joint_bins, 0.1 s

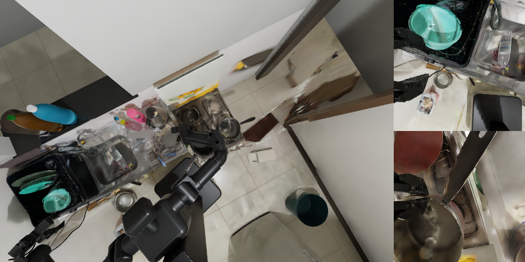R joints -12 -84 41 -118 -20 61 34, 299 -511 41, 6 -18 -98, 84 -53 15, 4. L joints 52 87 69 -103 1 15 -97, 392 513 345, 10 -6 -99, -99 -7 -9, 39. Camera 136 -428 1480, 7 -6 -100, -68 -73 0

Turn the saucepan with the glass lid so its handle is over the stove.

131 107 133 126 129 99 128 0 128 128 128 128 128 128 128 108
